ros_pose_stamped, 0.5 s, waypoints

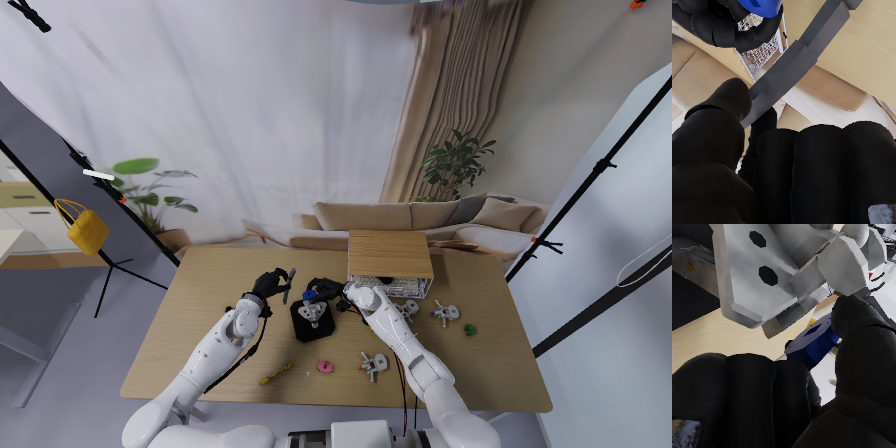R 546 115 181, -32 93 -15, -88 -24 41, 38, tips -5 -120 210, 7 -165 203, -20 -127 106, -7 -125 94, 13 -116 90. L 557 196 282, 25 -91 -34, 95 30 -11, 14, tips -10 141 204, 5 157 195, -19 130 105, -5 128 94, 12 123 87. Camera -52 61 1270, 67 -4 -74, -5 -100 1
right_pose: {position: {x: 0.5458, y: 0.1147, z: 0.1807}, orientation: {x: -0.510, y: 0.563, z: 0.598, w: 0.255}}
right_gripper: {position: 0.0377}
right_thumb: {thumb_x: -0.0049, thumb_y: -0.1196, thumb_z: 0.2101}
right_index: {index_x: 0.0075, index_y: -0.1649, index_z: 0.2030}
right_middle: {middle_x: -0.0202, middle_y: -0.1274, middle_z: 0.1063}
right_ring: {ring_x: -0.0066, ring_y: -0.1251, ring_z: 0.0943}
right_little: {little_x: 0.0135, little_y: -0.1160, little_z: 0.0897}
left_pose: {position: {x: 0.5567, y: 0.1964, z: 0.2816}, orientation: {x: 0.457, y: 0.679, z: -0.376, w: 0.435}}
left_gripper: {position: 0.0143}
left_thumb: {thumb_x: -0.0103, thumb_y: 0.1410, thumb_z: 0.2037}
left_index: {index_x: 0.0052, index_y: 0.1574, index_z: 0.1954}
left_middle: {middle_x: -0.0192, middle_y: 0.1298, middle_z: 0.1053}
left_ring: {ring_x: -0.0046, ring_y: 0.1284, ring_z: 0.0939}
left_little: {little_x: 0.0120, little_y: 0.1226, little_z: 0.0875}

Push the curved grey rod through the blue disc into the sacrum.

right_pose: {position: {x: 0.5459, y: 0.1145, z: 0.1808}, orientation: {x: -0.509, y: 0.563, z: 0.598, w: 0.256}}
right_gripper: {position: 0.0243}
right_thumb: {thumb_x: -0.0056, thumb_y: -0.1192, thumb_z: 0.2104}
right_index: {index_x: 0.0072, index_y: -0.1655, index_z: 0.2033}
left_pose: {position: {x: 0.5861, y: 0.1457, z: 0.3157}, orientation: {x: 0.409, y: 0.590, z: -0.457, w: 0.525}}
left_gripper: {position: 0.0000}
left_thumb: {thumb_x: -0.0107, thumb_y: 0.1406, thumb_z: 0.2039}
left_index: {index_x: 0.0049, index_y: 0.1581, index_z: 0.1959}
